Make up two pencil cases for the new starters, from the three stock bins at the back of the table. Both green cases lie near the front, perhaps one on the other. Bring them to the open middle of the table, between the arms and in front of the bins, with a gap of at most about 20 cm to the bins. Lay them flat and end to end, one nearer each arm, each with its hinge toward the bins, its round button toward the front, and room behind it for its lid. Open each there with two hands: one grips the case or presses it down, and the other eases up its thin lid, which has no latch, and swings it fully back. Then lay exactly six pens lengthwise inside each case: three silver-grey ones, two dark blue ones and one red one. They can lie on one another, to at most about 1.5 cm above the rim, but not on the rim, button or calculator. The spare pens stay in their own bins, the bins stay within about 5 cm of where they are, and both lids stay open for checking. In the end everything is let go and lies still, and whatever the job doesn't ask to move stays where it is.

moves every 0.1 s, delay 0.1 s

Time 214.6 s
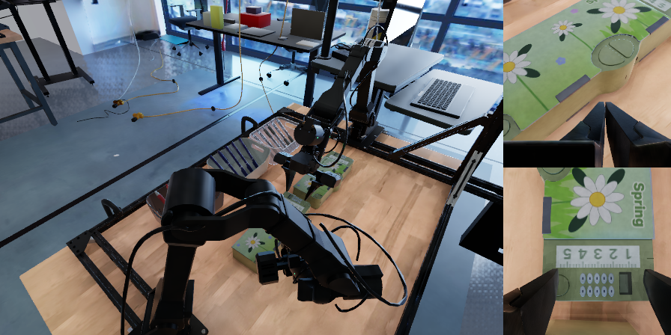C539 R531639392471587460420501560056 L521640349484561578598500520000

hold
R499505498499500501500 L497509502
R498510497 L493517504
R498513499 L492517504
R499510500 L493512504
R501508501 L495506504
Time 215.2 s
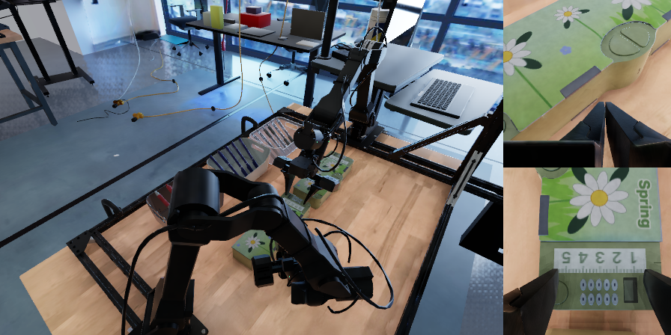C539 R530643391470586459420501560056 L519645350484561578598500520000

R501508501 L496502505
R501509502 L495500504
R502509503 L496500503
R503511504 L497500502
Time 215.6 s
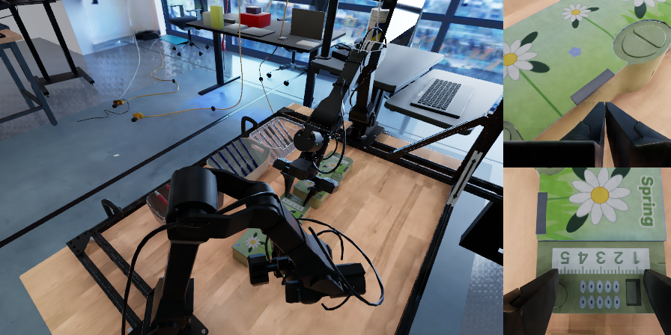C539 R530644391470586458420501560056 L516646352483561578598501520000

R503512505 L497499503
R503510504 L497497503
R503510504 L498496502
R503509504 L498496501
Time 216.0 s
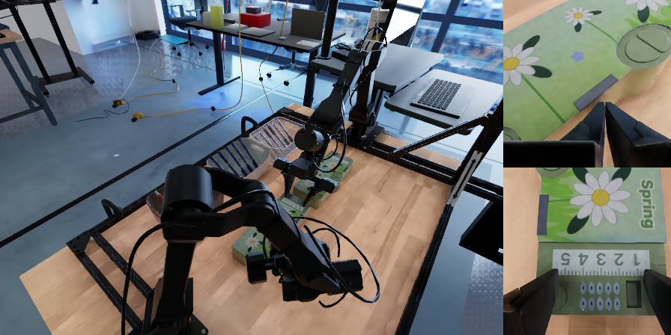C539 R530644391468584456420501560056 L516646352484561578598500520000

R503509504 L499495502
R503509503 L499495502
R503509503 L499496501
R503509504 L499496501
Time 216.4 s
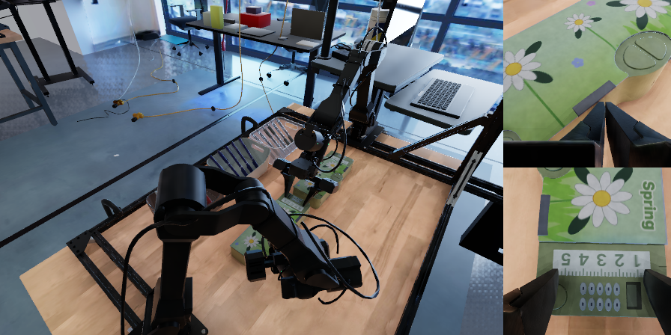C539 R530644391468584456420501560056 L515645353484561578598500520000

R502509504 L499495501
R503509504 L498494502
R503508504 L498494502
R503509504 L498494502
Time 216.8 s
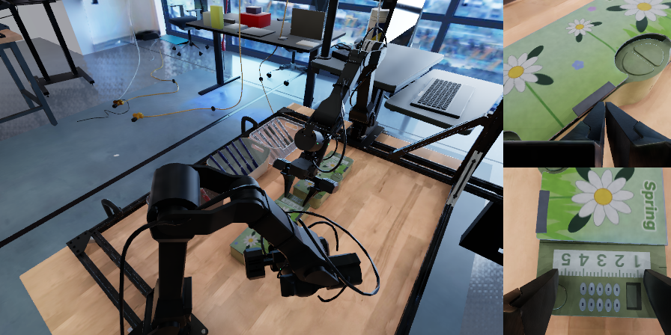C539 R530644391468584456420501560056 L515643353484561578598500520000

R503509504 L498494501
R503509504 L496490503
R503509504 L495486505
R503509504 L492480507
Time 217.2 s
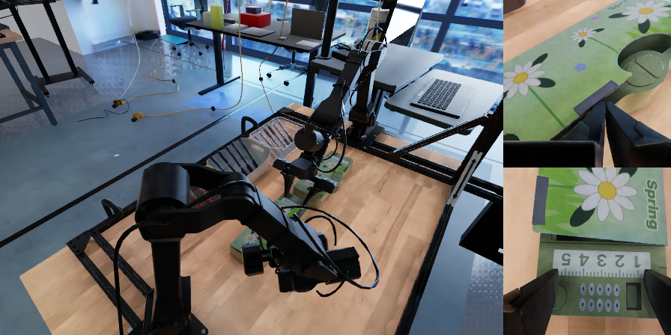C539 R530644391468584456420501560056 L514640354484561578598500520000

R503509504 L490476507
R503509504 L486476510
R503508504 L485477512
R503509504 L482481514501501500500
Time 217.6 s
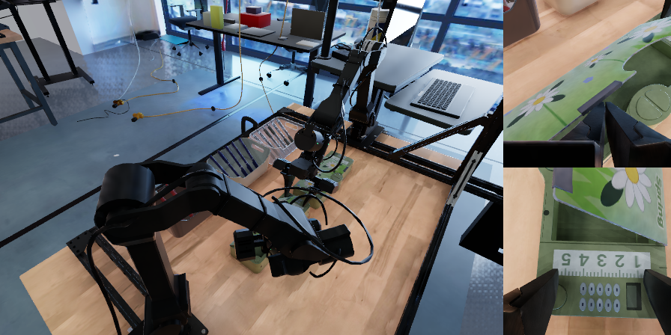C539 R530644391468584456420501560056 L509631358484561578598501520000

R503509504 L481484515
R503509504 L479489516
R503509504 L479491517
R503509504 L478495517
